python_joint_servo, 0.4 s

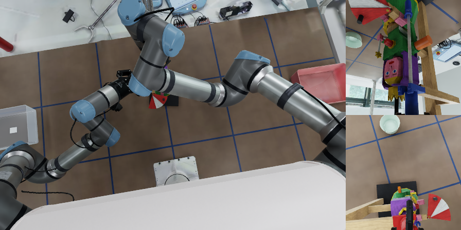R joints 53 -1 79 -147 118 152, 537 -9 535, -5 -15 -99, -94 34 -1, 30. L joints -46 -122 -120 -128 -103 154, 509 68 480, 52 -69 -50, 81 59 2, 32. Camera 155 -8 1347, 18 -3 -98, -18 -98 -1
right.servo_j([0.917, -0.020, 1.386, -2.566, 2.067, 2.653])
right.gripper.move(0.030)
left.servo_j([-0.794, -2.125, -2.090, -2.229, -1.789, 2.683])
left.gripper.move(0.032)

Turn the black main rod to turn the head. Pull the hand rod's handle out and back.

right.servo_j([0.908, -0.039, 1.401, -2.555, 2.063, 2.661])
right.gripper.move(0.031)
left.servo_j([-0.790, -2.137, -2.071, -2.238, -1.785, 2.684])
left.gripper.move(0.031)
